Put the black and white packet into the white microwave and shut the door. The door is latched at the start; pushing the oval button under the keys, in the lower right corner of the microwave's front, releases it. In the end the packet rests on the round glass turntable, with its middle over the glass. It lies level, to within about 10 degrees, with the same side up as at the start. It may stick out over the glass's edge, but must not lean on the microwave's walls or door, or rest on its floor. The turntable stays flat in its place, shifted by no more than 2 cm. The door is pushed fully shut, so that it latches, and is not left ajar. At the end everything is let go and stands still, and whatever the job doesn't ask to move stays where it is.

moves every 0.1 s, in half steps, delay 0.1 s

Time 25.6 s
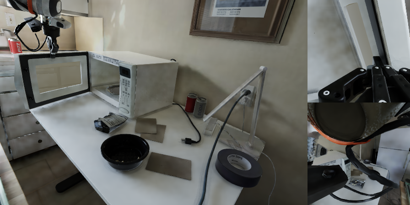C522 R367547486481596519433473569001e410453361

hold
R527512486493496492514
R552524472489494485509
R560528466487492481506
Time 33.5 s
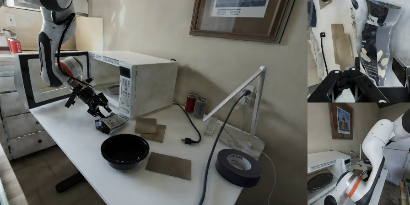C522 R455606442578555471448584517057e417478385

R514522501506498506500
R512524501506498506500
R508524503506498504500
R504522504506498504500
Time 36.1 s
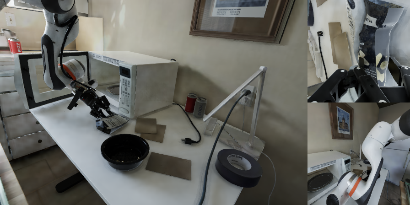C522 R458608443578556472447583518045e419479385

R489482491
R483458483
R466426474502490502490
R451396463500480502490
R437386464500466500490
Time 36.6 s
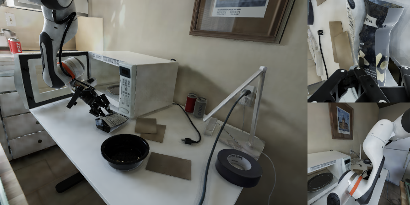C522 R456605443578557475446582518045e418475383

R434386469500454498490
R435406489498446494490
R438426504496442494490
R438448526495440492490
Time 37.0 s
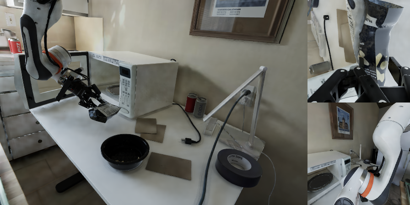C522 R446593443582557493444582509045e412463374

R435460543495440492490
R452470531496458494490
R452472537496458494490
R449470550495454492490
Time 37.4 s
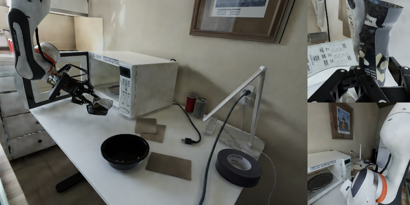C522 R437590449582555514445583495045e408459370

R461472539495464492490
R457472545497464492490
R454470557497462492490
R456472559498462494490
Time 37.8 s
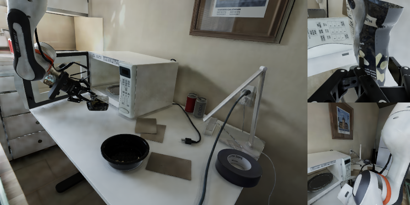C522 R431588457579553529449584485045e407459370

R459472569498464494490
R462472581497466492490
R464472591497468492490
R469478578498474494490
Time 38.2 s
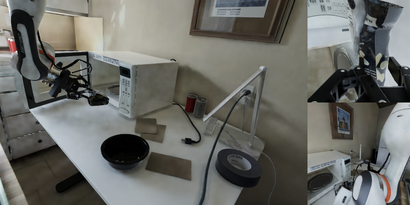C522 R425586466574552543454585476045e407459370

R473488574498478494490
R479494568498482496490
R480496564498484496490
R482496557496486496490
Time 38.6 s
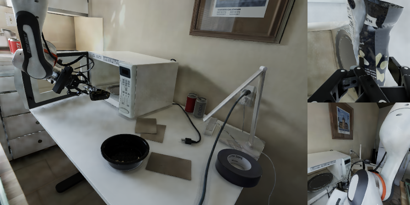C522 R421584475569551551457586472044e407460371

R485496549496488496490
R489496543498490496490
R491496539498490496490
R490496535498490496490
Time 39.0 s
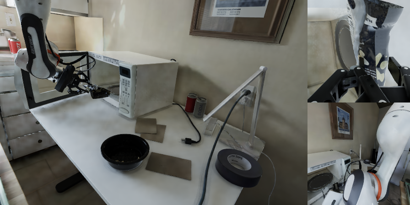C522 R420584480567551554459586470044e408461373

R492496535498492496490
R492494535498492496490
R494496530498494496490
R496496524498494496490
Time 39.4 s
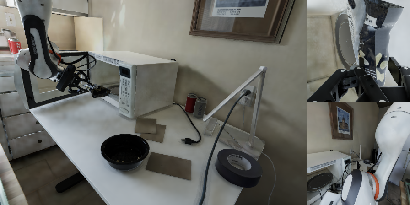C522 R418584483565551556460586469044e408462374

R497496518498496496490
R499496516498496496490
R499496514
R499494514
R499494514
R499494514
R499494514
R499494514
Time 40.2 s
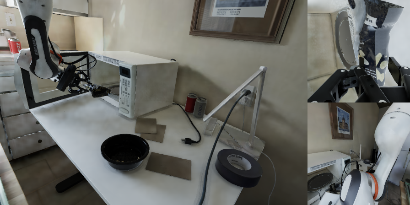C522 R418584484565551557461586468044e408463375

R499496512
R499498508
R500500504
hold
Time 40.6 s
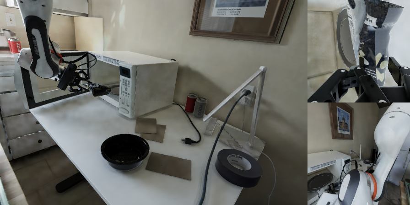C522 R418583486565550558462586467044e408463375

hold
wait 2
R510504527
R518506555
R518508555
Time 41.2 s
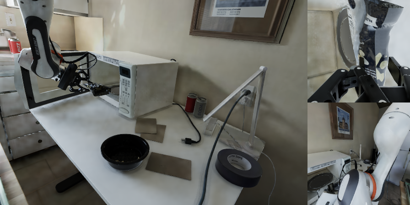C522 R419583488565550558463587467044e409464376

R525514566
R529518574
R534518584
R542518589
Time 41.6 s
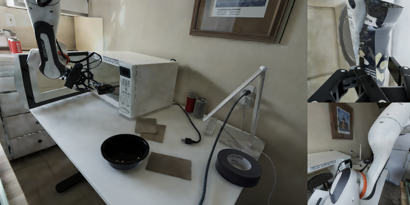C522 R423584497565550557463587467044e411469380

R550518589
R548518579
R554518578
R555516576
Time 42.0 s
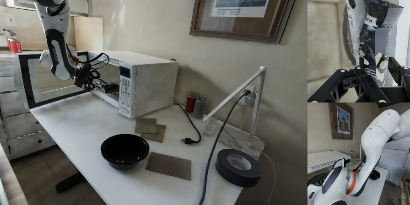C522 R430585508565550557463587467044e413476385

R553514568
R548518561
R542520553
R535520546
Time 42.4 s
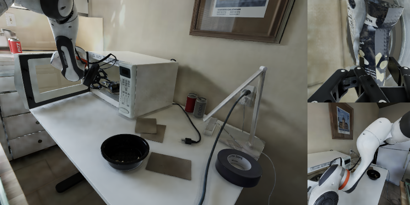C522 R437587517565550557463587466044e416483389

R529518538
R522516533
R518516525
R515516519
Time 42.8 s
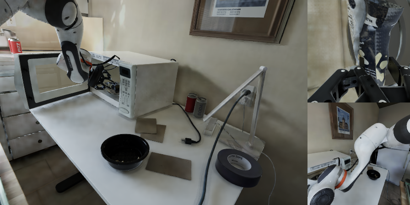C522 R441589522565550557463587466044e417488391

R515518515
R515518513
R515518513
R511514511
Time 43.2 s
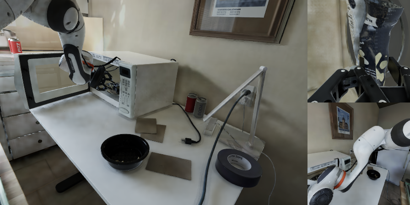C522 R442591524565550557463587466044e418491392

R509510507
R506506506
R504504502
R504504502
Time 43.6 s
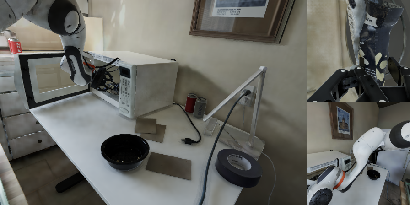C522 R443592525565550558463587466044e418492393

R504504502
R504504502
R504506500
R504506500
R504506500
R504504500
R504504500
R504504500
R502504500
R502504500
R502504500
R502504500
R502504498
R502504498
R502504498
R500504498
R500504498
R500504498
R498504498
R498504498
R498504498
R498502498500500500514
